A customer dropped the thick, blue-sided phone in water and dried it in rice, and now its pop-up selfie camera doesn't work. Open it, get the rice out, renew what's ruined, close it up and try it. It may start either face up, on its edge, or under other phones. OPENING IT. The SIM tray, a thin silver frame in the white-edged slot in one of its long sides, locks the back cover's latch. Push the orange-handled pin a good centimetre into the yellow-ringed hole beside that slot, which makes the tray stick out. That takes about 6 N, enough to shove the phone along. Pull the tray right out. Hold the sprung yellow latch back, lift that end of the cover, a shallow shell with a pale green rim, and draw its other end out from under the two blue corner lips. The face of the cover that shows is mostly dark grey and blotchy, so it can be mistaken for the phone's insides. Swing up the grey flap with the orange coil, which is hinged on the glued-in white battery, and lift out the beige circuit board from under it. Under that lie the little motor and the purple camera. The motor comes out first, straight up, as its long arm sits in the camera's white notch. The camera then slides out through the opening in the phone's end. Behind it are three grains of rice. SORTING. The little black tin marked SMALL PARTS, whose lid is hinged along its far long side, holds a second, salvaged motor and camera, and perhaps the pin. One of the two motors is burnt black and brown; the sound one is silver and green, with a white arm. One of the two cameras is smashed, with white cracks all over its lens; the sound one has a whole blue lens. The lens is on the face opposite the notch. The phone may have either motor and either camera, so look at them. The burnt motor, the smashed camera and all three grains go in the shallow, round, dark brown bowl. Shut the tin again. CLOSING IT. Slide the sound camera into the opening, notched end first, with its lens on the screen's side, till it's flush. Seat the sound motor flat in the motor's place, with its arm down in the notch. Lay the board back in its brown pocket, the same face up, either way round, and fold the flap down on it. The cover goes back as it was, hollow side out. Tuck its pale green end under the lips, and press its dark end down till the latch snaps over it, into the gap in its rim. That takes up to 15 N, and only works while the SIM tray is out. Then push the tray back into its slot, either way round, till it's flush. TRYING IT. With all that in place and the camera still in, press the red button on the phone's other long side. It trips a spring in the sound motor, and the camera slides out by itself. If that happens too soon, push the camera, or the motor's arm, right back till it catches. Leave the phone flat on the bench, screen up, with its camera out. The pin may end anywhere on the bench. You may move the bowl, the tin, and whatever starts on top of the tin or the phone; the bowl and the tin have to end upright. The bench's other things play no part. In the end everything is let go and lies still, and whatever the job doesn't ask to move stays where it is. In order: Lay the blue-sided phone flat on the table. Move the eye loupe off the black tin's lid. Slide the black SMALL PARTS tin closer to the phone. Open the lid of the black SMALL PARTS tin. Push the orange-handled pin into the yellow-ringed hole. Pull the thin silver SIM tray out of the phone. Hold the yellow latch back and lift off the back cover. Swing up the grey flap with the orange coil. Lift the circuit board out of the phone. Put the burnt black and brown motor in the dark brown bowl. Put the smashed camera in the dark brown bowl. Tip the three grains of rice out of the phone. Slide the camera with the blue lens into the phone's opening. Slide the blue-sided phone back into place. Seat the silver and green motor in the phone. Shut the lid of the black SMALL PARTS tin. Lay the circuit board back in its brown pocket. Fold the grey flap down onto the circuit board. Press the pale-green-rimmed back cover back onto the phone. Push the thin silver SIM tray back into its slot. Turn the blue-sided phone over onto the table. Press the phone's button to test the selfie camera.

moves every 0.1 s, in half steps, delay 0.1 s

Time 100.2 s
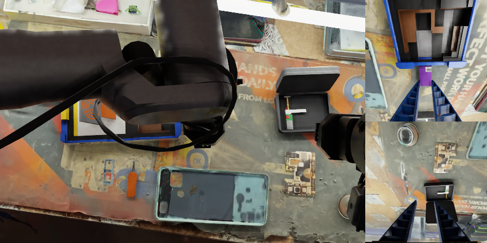C579 R554680284499597525400499503033e603610221 L508696291508600501494500600020e440610273

L486502500
L478502499
L471502498
L469502498
L469502498
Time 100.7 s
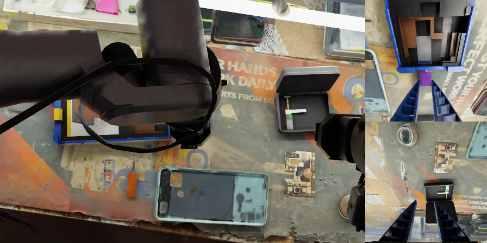C579 R554680284499597525400499503033e603610221 L503696291508600501495500600020e435609273

L482502501
L492502501
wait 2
L502502500
L506502501500498500490
L516500502
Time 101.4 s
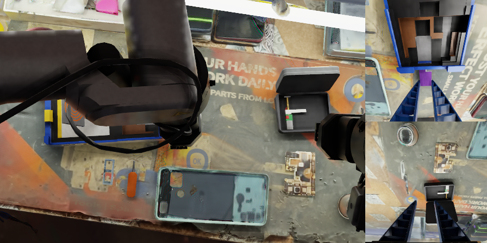C579 R554680284499597525400499503033e603610221 L500697291508600501494500600020e433609273

L527498502
L512496500
L496496499
L492498499
hold
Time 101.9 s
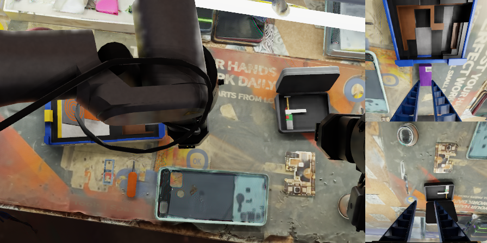C579 R554680284499597525400499503033e603610221 L503696291508600501494500600020e435609273

hold
hold
L492500501
L488498500498498500490
L484500500
L484502498
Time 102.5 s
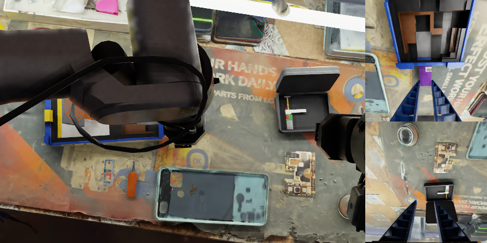C579 R554680284499597525400499503033e603610221 L501696291508600501493500600020e433609273

L479502497
L473502498
L469502498
L469502498
L482502499
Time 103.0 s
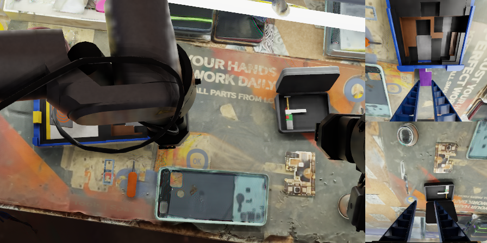C579 R554680284499597525400499503033e603610221 L495696291508600500492500600020e428608273

L492504499
hold
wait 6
L504502499
L506504499
L506502499
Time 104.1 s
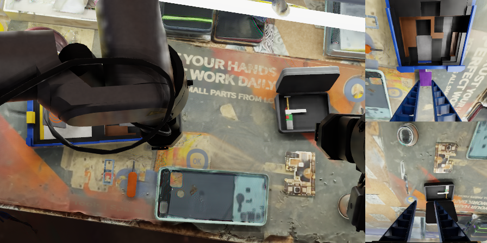C579 R554680284499597525400499503033e603610221 L494697290508600500493500600020e426608272

hold
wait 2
L496500499
L492500499
L486500498
L486500498
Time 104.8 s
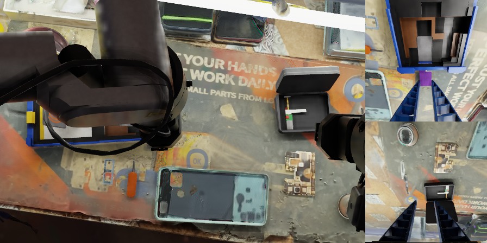C579 R554680284499597525400499503033e603610221 L493697290508600500493500600020e426608272

L490500499
hold
hold
hold
L490500497
L482500499
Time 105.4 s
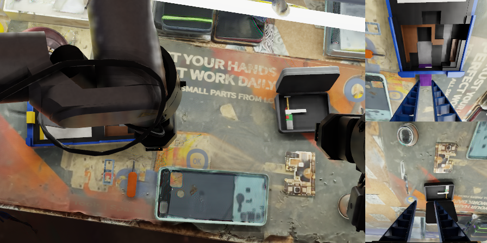C579 R554680284499597525400499503033e603610221 L491697290508600500492500600020e424608272

L478502499
L480502499
L488500498
L496500499
hold
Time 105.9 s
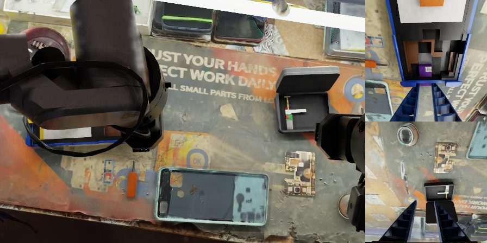C579 R554680284499597525400499503033e603610221 L487697290508600500492500600020e420608271

hold
L500500500500500500514
L500500500500500500508
L516502502498500529505
L535502503498500559500
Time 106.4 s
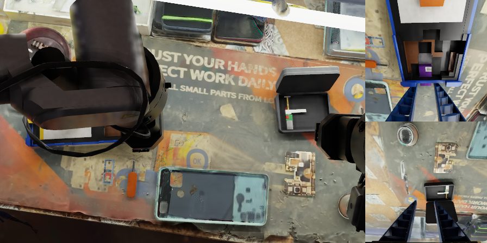C579 R554680284499597525400499503033e603610221 L487697290504600500492501600028e422607271

L534498499499502538482
L510498501501502510482
L482498505500498502490e495478493
L478498499e489474494
L472496502
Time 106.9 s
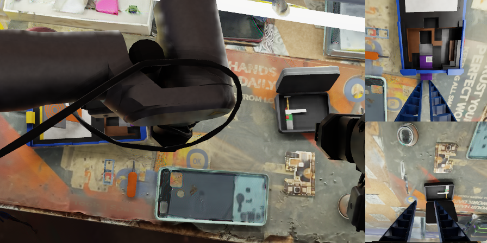C579 R554680284499597525400499503033e603610221 L490698290483599498493500600010e442607272

L473498498
L484498498501500492500
L492498499502500486500
L494498501502500484500
L496498499502500484500
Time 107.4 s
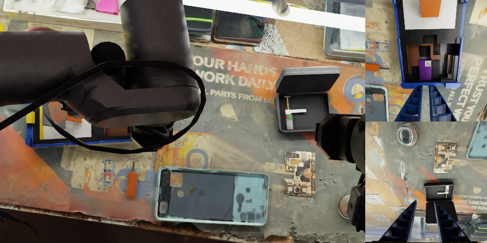C579 R554680284499597525400499503033e603610221 L485697290489599500493499600010e434604271

L498498498501500490500
hold
hold
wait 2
L502500500498500514500
L502500500498500529500
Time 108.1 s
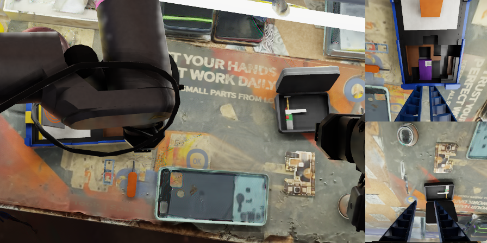C579 R554680284499597525400499503033e603610221 L485697290493600500493500600010e429604271

L502500500499502520500
L498500502
L494500503
hold
hold
